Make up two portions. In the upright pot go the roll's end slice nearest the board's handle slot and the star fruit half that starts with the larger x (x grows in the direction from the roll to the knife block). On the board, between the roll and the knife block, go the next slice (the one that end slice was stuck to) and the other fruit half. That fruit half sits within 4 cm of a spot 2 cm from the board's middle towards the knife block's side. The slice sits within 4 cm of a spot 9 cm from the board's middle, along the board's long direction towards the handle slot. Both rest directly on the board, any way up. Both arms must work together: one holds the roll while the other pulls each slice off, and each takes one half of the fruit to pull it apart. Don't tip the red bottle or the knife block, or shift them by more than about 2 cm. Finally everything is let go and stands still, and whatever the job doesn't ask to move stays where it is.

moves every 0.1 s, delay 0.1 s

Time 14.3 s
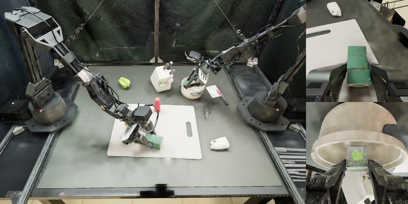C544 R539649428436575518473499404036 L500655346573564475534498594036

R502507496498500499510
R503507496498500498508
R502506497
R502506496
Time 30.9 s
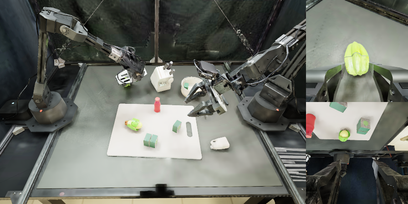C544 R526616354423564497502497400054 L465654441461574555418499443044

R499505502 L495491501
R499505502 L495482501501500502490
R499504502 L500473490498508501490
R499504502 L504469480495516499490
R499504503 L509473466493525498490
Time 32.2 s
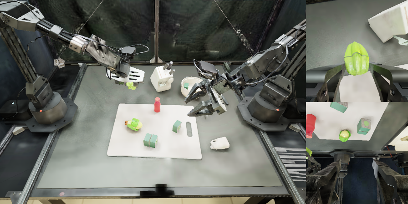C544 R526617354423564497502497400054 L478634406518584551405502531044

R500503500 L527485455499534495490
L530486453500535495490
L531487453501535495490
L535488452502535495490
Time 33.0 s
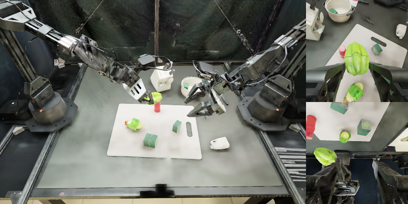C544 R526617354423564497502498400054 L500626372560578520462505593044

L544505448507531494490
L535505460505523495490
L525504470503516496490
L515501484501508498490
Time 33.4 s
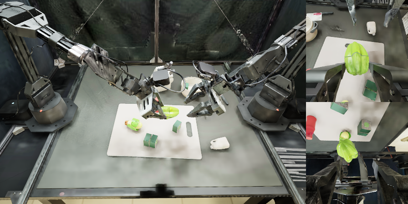C544 R526617354423564497502497400054 L511627359568573507491499600043

L508500492500503499490
L506499495
L505499496
L504500497
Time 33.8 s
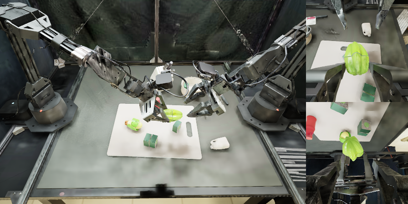C544 R526618354423564497502497400054 L513627356568573505495498600043

L504499497
L504499497
L504499496
L504499497
L503499497
L503499496
L504499497
L503499497
L503499497
L503499497
R498505501 L503499497
R495511503501499499500 L503500497
R491519504502499498500 L503499497
R489524506502499497500 L502500498
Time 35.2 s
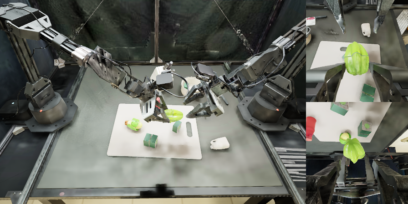C544 R524621355424565497502498400054 L513627356569573505495498600043

R488519504502499498500
R487512502
R486504500500499501500
R483499499
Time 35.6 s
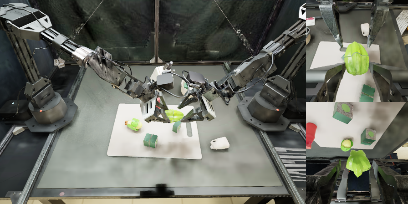C544 R520628356426567498503500400054 L513627356569572504495498600043

R484495498498499502500
R486495498498499502500
R490494498
R494493498
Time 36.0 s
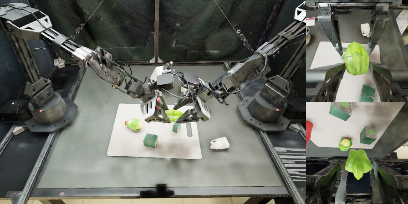C544 R517628356426567497504499400054 L513627356569572504495498600043

R496492499499500502460
R496492499500500502460
R496493501500500502460
R496493500500500502460
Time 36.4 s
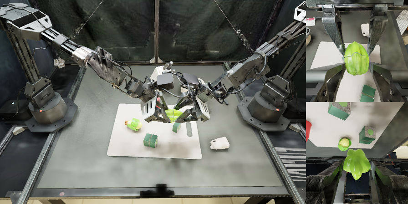C544 R517628356426567496504499400046 L513627356569572505495498600043

R496493500500500502460
R501493501 L495499499
R506493501 L490499499
R511494501 L486499499
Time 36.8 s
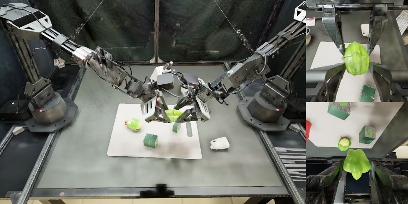C544 R517628356425567496504498400046 L513627356569572505495498600043

R514494502 L481501498
R510495499 L484502499
R506496497 L491500503
R503497497 L495499506
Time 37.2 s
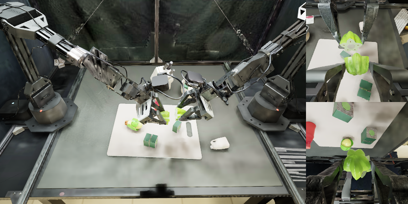C544 R520627357425566497503499400046 L510628354569572504496499600043

R502496497 L495500505
R502496497 L496499505
R502496497 L496499505
R502496497 L496499505
R502496497 L496499505
R502496497 L495499504
R501496498 L496500505
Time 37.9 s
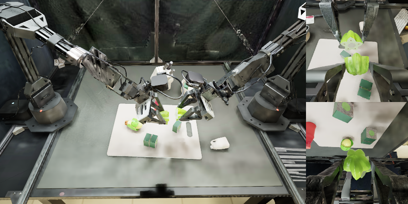C544 R520627357425566497503499400046 L509627354569572504496499600043

R501497498 L498500504
L499500504
L499500504
L499500503
L499500503
L499500503
L499500503
L499500502
L499500502
L499501502
hold
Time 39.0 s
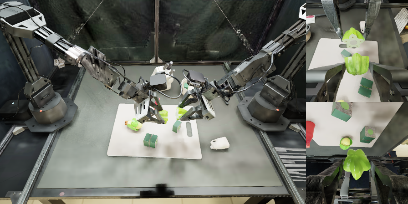C544 R521626356425566496504499400046 L508627355569572504496499600043

hold
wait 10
R503501507501501499490 L500502502500499501490
R505501514502502498490 L500503504500497501490
R510501532505505496490 L499508510500492501490
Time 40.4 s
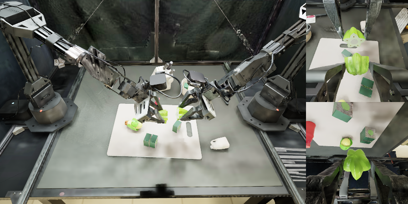C544 R521626357425566497504500400046 L508627355569573505495498600043

R515502548506507493490 L498512514500488502490
R520503561506510491490 L497519520501484503490
R522504566505512489490 L495525524502481503490
R523504566502513488490 L494528526503479501490
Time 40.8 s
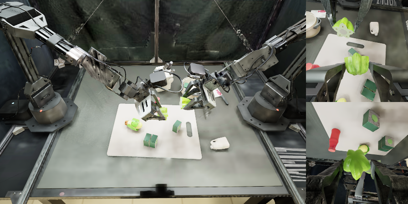C544 R527627373431572508498509400045 L508629361567573514478501598043

R524504566500513488490 L495528527504479500490
R524504565498514488490 L495529526505480499490
R524504564496515488490 L494529525506480498490
R523503563493515490490 L495528518506484497490
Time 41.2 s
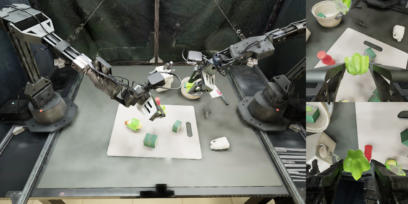C544 R537630400447583520485514402045 L508638372561570536448502586043

R520499563491514493490 L496527510506489497490
R516500559489513495490 L496523503505494498490
R514503554488512496490 L496518500505497499490
R507509535489507496490 L497513498504499501490
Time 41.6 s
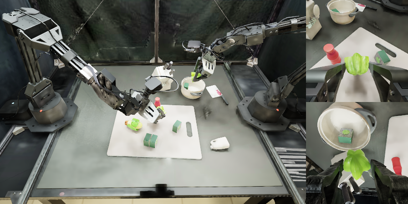C544 R546631421459589517473506404045 L507644375560566545438503579043

R501513518490503497490 L497509497503500502490
R496509506494500499490 L497507498502501502490
R496502504497501500490 L497506498
R495498504 L498505497
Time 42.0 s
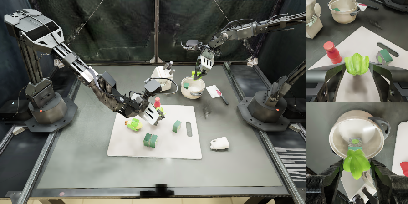C544 R547635424462592510472499404045 L507645376560566546438501578043

R495498504 L497505497
R495497504 L498505498
R496497503 L498505497
R496497503 L497506498
R496497503 L498505497
R496497504 L498505497
R496497504 L498505497
R496498503 L498505497
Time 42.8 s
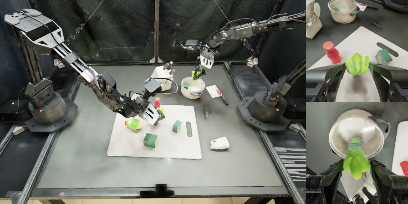C544 R547635424462592510472499404045 L507645375560566546438502578043

R497499503 L498505497
R497499503 L498505499
R497498503 L498503499
R497498503
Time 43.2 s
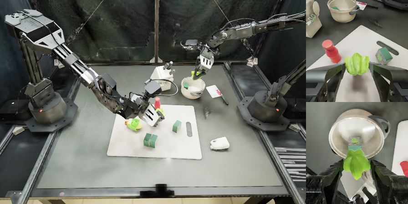C544 R547635424462592510472499404045 L507646375559566546438500579043

R497498503 L499502500
R497499503 L499502500
R498499503 L499502500
R498500502
R498499502
R498499502
R498499502
R498498502
R498498501
R498499502
R498499502
R498499502
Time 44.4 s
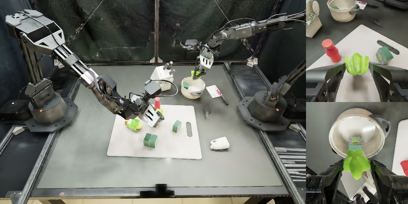C544 R546635425462592510471499404045 L507646375559566546439500579043

R498498502
R498499502
R498505502 L500506500
R498512502 L500512500
R499520501 L500515499
R502527500 L500516499
R502530500 L500511499
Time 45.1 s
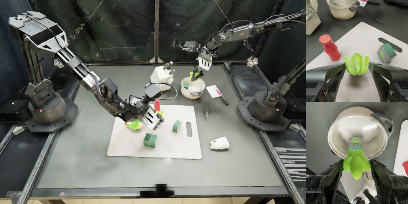C544 R545638425461592511471499404045 L506650375559566547438499579043

R502530500 L500505500
R503528499 L500501500500500500514
R503525499 L500500499500500500511
R503517499 L500500500500500500510
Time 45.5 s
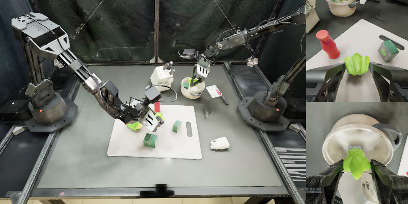C544 R545648426461592511471499404045 L506652375559566547439499579051

R503510499
R503505499499501499514 L500497499
R504504499499500499508 L499494499
R504504498499500499506 L499486499
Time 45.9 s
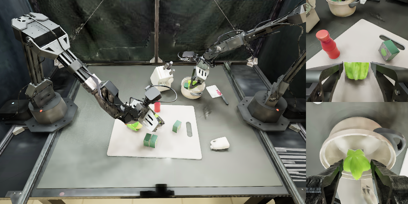C544 R545650426461592511471499404052 L506653375559566547439498579053

R503503499 L498478497
R504498498 L497465495
R504493498 L495458492499500497500
R506476499 L493456490499499496500
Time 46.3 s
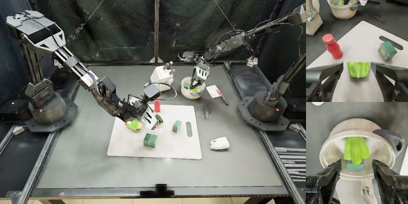C544 R546649425462592509472498404052 L504646374558566548439496579053

R505461500 L491457488498499497500
R514456498 L491461489498499497500
R522458496 L493466490498500497500
R521469497 L496473492498500497500
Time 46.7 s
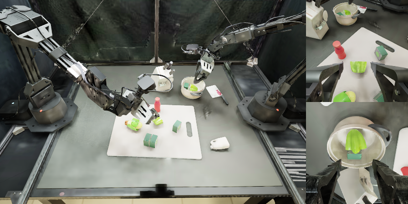C544 R549638424462592509472498404052 L500636372558566548439497579053

R515479498 L499479494498500497500
R508490499 L502484496498500497500
R503496500 L503488497498500498500
L505489497498500497500
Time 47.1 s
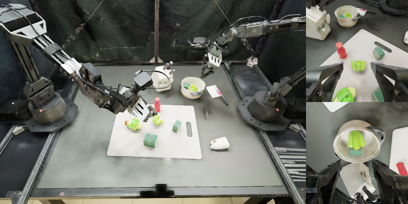C544 R554631423462592510471498404052 L498633370558566548438497579053

L505489497498500497500
L505489497498500497500
R500498502 L505489497498500497500
R500499501 L505489497498500497500
L505489497498500497500
L505489497498500497500
L504491498
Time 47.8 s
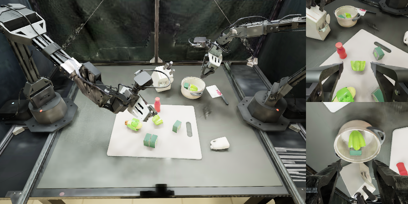C544 R554631423462592510471498404052 L499632370558566548438498579053

L503494498
L502496499
L502496499
L502496499
L502496499
L502496499
L502496499
L501498499
